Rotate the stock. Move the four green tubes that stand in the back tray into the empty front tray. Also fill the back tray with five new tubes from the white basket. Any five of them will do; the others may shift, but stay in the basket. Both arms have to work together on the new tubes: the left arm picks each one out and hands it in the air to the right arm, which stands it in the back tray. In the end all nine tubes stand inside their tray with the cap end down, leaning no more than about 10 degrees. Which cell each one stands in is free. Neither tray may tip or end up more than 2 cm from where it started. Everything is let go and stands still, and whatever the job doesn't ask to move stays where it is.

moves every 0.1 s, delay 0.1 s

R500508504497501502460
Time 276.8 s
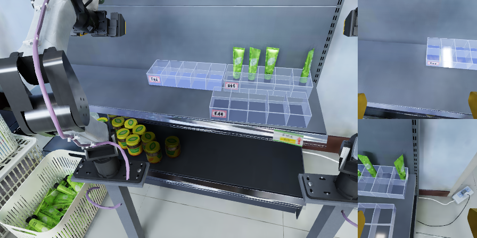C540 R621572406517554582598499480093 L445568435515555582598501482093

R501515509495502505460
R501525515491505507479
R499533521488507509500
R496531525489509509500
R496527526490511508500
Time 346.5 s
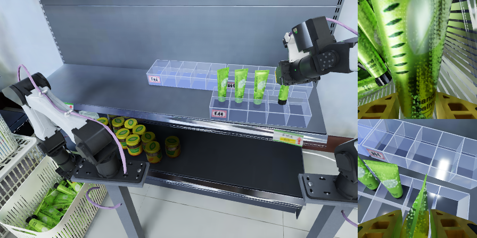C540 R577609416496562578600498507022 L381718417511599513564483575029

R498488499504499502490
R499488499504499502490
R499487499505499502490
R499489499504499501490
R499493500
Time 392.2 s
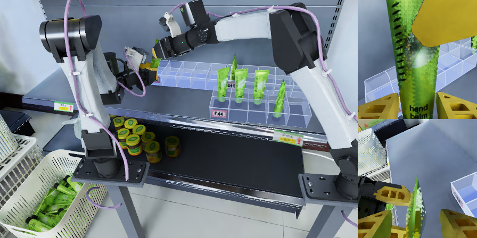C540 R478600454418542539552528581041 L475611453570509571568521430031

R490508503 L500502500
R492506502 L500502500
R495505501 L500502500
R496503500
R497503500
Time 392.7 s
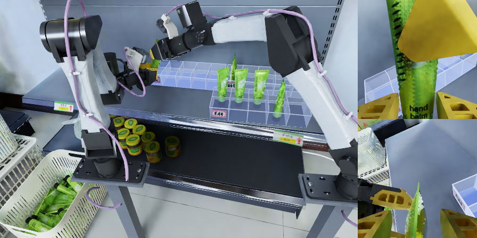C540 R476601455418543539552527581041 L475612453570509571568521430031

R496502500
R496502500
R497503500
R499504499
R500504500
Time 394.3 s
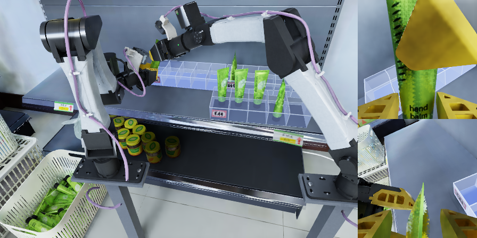C540 R475603455419544538553527581041 L475612453570509571568520430031

R500498500501500501460
R500499501501500500481
R499498500500499501481
R499498499500499501481
hold
hold
R499498499
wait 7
L499500500500500500514
L499500500500500500509
L499500500500500500508
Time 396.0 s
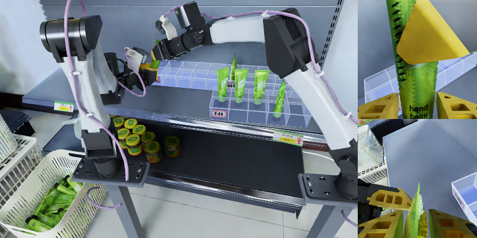C540 R475602455419544538553527581019 L475612453570509571569521430041

hold
R501500502
R502501502
R502501502
R501501501 L499492497502500500500
L497485495505500500500
L490487489504500500500
R501501502 L483488484503500500500
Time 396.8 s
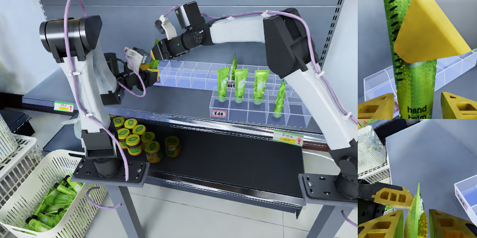C540 R475602455418544538552527581019 L475612452569509571569521430040

R501501502 L474499484499498500500
R501501501 L471508486495497499500
L467513493492493498500
L464513499492490498500
R501501502 L473508501494492499500
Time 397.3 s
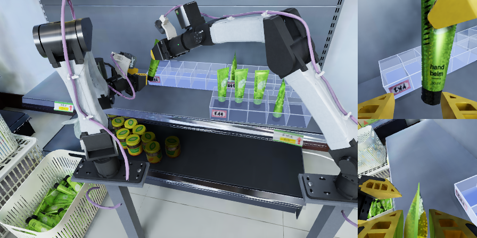C540 R475602455418544538552527581019 L462614449562513577576515436040

R504492501502501500490 L472509503493491498500
R506484500 L468511505492489497500
R507480499503501501490 L466510507493488497500
R511477499504500501490 L461511508493486497500
R516474500505500500490 L457511510493484497500
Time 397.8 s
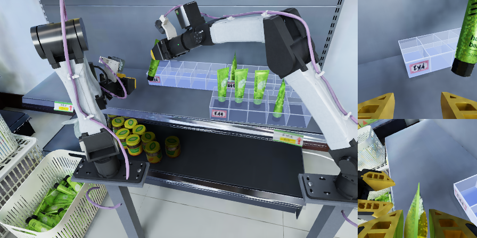C540 R475603455419544538552527581019 L451619450552519583584507446040

R519469501505500500490 L457509511494484498500
R526464504506501500490 L455507510494483498500
R531465504506502499490 L453508508494483498500
R532470502505501498490 L454508507495484498500
R534476501504501497490 L452508505494483498500
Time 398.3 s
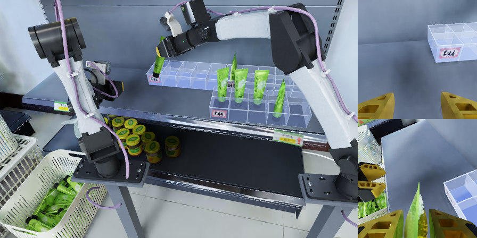C540 R481600457420544541554523581019 L435624451535525590593499464040

R536481500503500496490 L452508503495483498500
R535484498502500495490 L453506503495483498500
R536484497502499495490 L451506501495483498500
R536485495501499495490 L450506500495483499500
R536486494501498495490 L450505499496483499500
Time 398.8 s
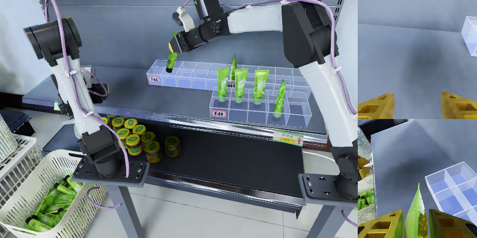C540 R492598460424547545558517580019 L419628451517531593599494484040

R536487492500498495490 L450506497495483499500
R536487491500497495490 L450507495495483498500
R534488489500497495490 L450506495495484499500
R536488487499496495490 L450508494495483498500
R539489485499496495490 L450509493494483498500
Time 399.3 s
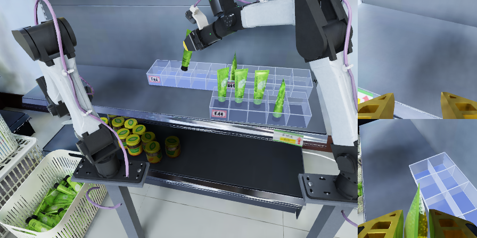C540 R505599462428551547560512579019 L401631449499537593599491505040

R533489485499496496490 L459507494495486498500
R536491483498496495490 L461507494495487498500
R538492481498496495490 L463509493494488497500
R542496477496495494490 L464510493494488497500
R544497476495495494490 L467511493494489497500
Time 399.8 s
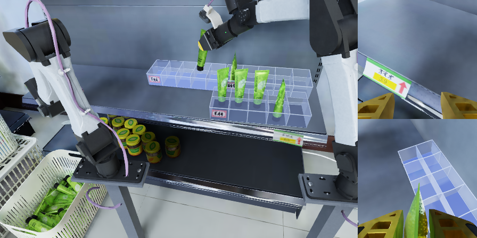C540 R519600461432556547561507579019 L388635446486544589597488522040

R541501477494495495490 L473511494494490497500
R537507475493494495490 L476511495495491496500
R532510476492494496490 L477511496495492496500
R529511477491494496490 L477512496495492496500
R524506479492494498490 L477515495494491496500
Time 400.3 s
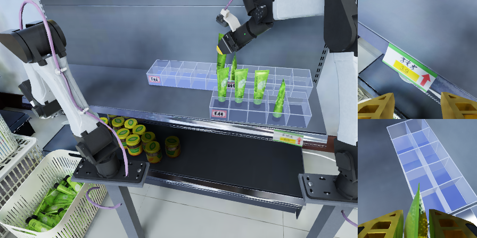C540 R536605458438565544561506579019 L380641444480552583593485533040

R521502479493494499490 L478518495493491495500
R518500480494495500490 L478525493491490493500
R515497480494495500490 L478530493490489491500
R512494481495495501490 L481537491488488489500
R510491482496495501490 L485543490486488487500
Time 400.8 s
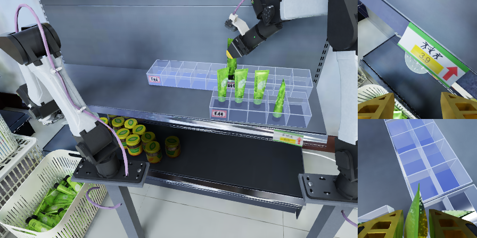C540 R543609457439568541560506580019 L375651442478563574588480544040

R507490483496496502490 L488532491489490490500
R507489484496496502490 L491533490488490490500
R506489484496497503490 L494535490487490490500
R506488485497497503490 L494531492489492492500
R506488485497497503490 L498536490488492491500
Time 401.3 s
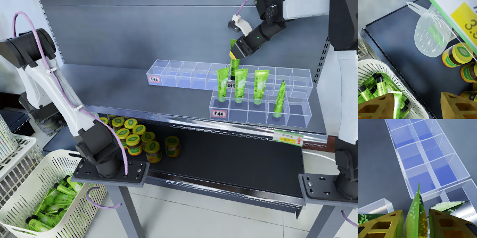C540 R545609457440569540559506580019 L373665439480576561579476557040

R506488485497497502490 L499538488487491490500
R504488484496497502490 L498531491489492492500
R505488484496497503490 L500534489487492491500
R505487485497497503490 L502537488486492491500
R505487486497497503490 L502531491488493493500
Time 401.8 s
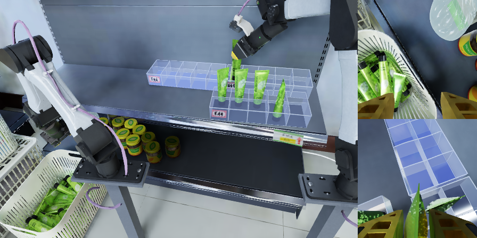C540 R547610457440569540559505580019 L373678435484586548570476567040

R506487486497497503490 L504535486486492492500
R505487486497497503490 L504536483485491491500
R504487486497497503490 L500529487488493493500
R505487487497497503490 L501532482486491493500
R506487487497497503490 L501535478484490493500
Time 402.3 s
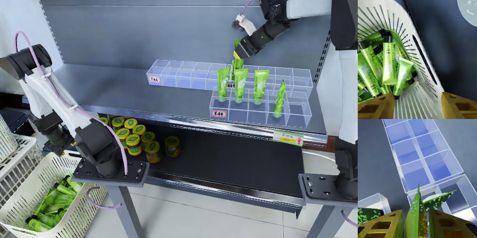C540 R549610458440570540559505580019 L374690430489593535561479576040

R505487487497497503490 L500528482487492495500
R506486488497497503490 L500530477485490494500
R506486489498497502490 L498532473484488494500
R508486491498497502490 L494538470482486494500
R510485493499497502490 L496541465480486494500
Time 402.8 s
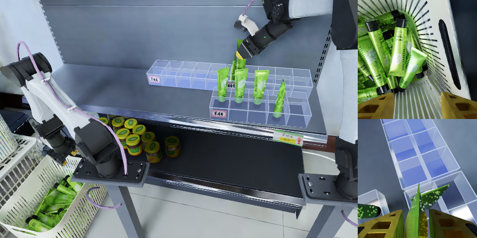C540 R551610458441570540559504580019 L372700426490597522552486584040

R512484495499497502490 L499539460479485493500
R512484496500497502490 L499535460480486494500
R508486495499497503490 L501525466484489495500
R507489494498497503490 L503521469485491496500
R505490494498497503490 L505518472486492496500
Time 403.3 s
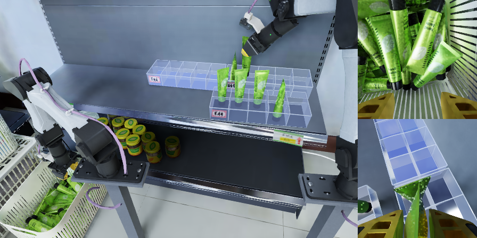C540 R556609460442570543560501580019 L371714418493600504539499592040

R505490494498497503490 L504518474487493496500
R504491494498497503490 L506516474488494496500
R503492493497497503490 L506512476490495496500
R503492494497497503490 L506510478490496496500
R503492495497497503490 L505509480491496496500
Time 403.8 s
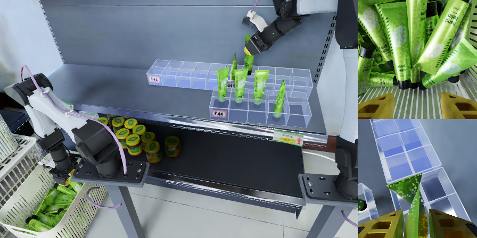C540 R559608461443569544560498580019 L371719413495600495533506594040

R504494495497497503490 L505510480491497496500
R504496495497497503490 L507510479491497496500
R504498495496497503490 L508510479491497496500
R502498494496497503490 L507508481491497496500
R500499493495497503490 L506505483493498497500
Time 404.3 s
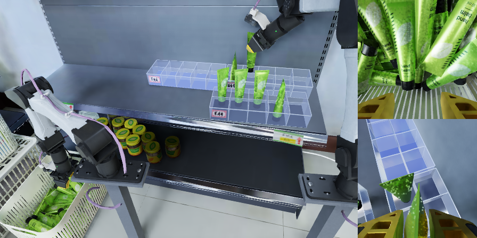C540 R561606463443568546560496580019 L371721411496600491531509595040

R498501492494497503490 L505503485493498497500
R498501491494497504490 L505503485494498497500
R498501491494497504490 L505503485494499497500
R498502491494497504490 L505503485494499497500
R498502492495498503490 L505502487495499497500
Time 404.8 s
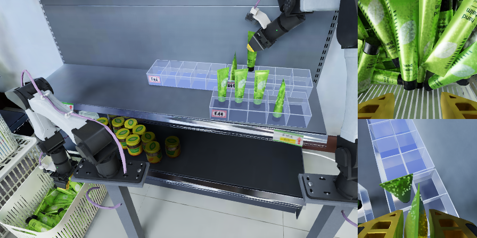C540 R561605463442568545559496581019 L371722410497599489530511595040

R498502494496499502490 L505502491496500498500
R499501495497499501490 L503501496
R499500498
R500500499
hold
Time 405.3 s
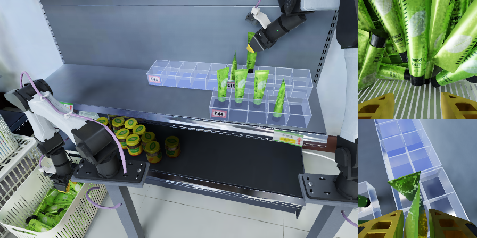C540 R560606461440568541558501582019 L372723407499599485530515594040

hold
hold
R500516500 L502514498
R500530501499500499490 L504527495501500501500
R500541501 L505536493
R500537502 L503530494
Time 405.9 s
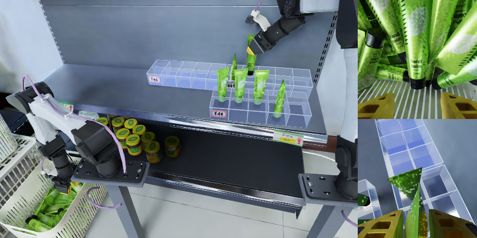C540 R560609460440569540558503582019 L374727406501599484530515594040

R500530504 L494524500503499504500
R499522505504500499490 L485518505504499506500
R499518506505500499490 L482517507504500506500
R500519505504500499490 L487515504503500505500
R500518504503501499490 L491513501503500504500
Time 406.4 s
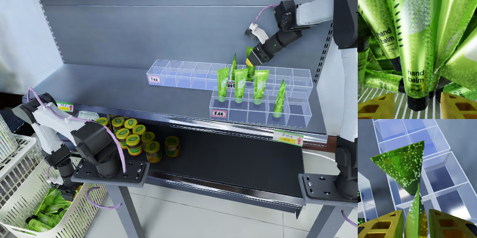C540 R561619460440570539558504582019 L376737404501599483529516594040

R500517503 L492511500502500503500
R500515503 L491509501502500503500
R500515503 L490509503503500504500
R500515502 L491508502502501503500
R500514502 L493508502502501503500
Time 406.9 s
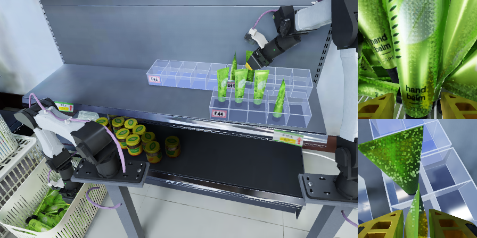C540 R560623460440570540557503582019 L375741403501599484528516595040

R500512502 L492505502502501503500
R500509502 L493502502502501503500
R500508501 L492501502502501503500
R500508500 L493501502502501503500
R500508500 L492501502502501503500
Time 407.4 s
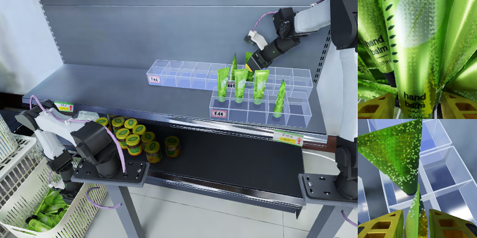C540 R560625460440569540557502582019 L376743403501599484528516595040

R500507500 L492501502502501503500
R500504501 L493501502502501503500
R500504500 L494500502502501503500
R501504499 L495500502
R502504499 L498500501
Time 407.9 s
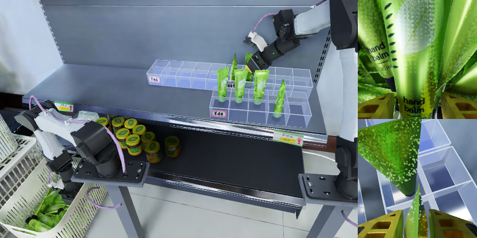C540 R560625461440568541557501582019 L374743403498599485529515595040

R502504499
R502503499 L502500499
R502504499 L503500498
R502503499 L503500498
R501503498 L503500498
R501503498 L503500498
R501503498 L503499498
R501503498 L503500499
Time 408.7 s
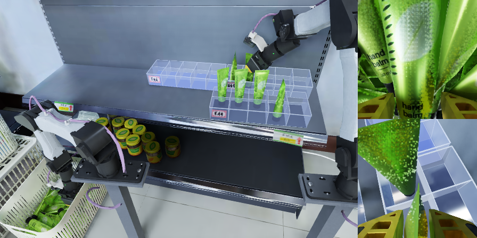C540 R560625461440568542558501582019 L373743404497599486529514595040

R501503498 L502499499
R501502498
R501502498
R501503498499500499514 L501499500500500499461
R501502499499500499512 L501499500500500499461
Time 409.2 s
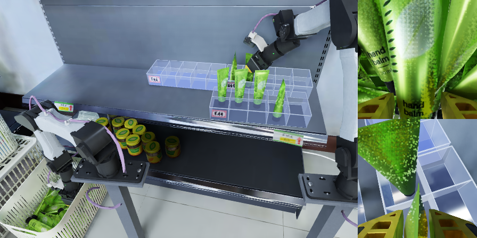C540 R560625461440568542558501582020 L374743403497599486529514595035

R501502498499500499511 L500499500499500499470
R497495500 L500499500500500499470
R495491502502498503500 L500499500500500499470
R495491502502498503500
R495491502502498503500 L500496501
